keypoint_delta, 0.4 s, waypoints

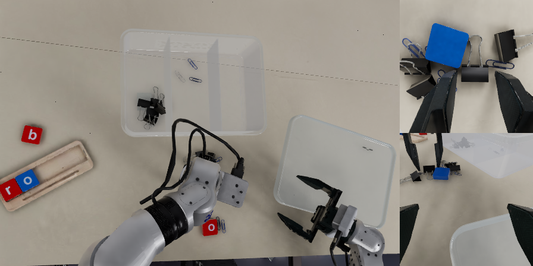R 355 645 -51, -84 20 51, 52 -1 85, 82. L 172 686 -23, 25 96 -10, -34 -1 -94, 35. Camera 700, 25 96 11, 97 -25 0

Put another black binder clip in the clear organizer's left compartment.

R500500500 L500502501510502534486501468
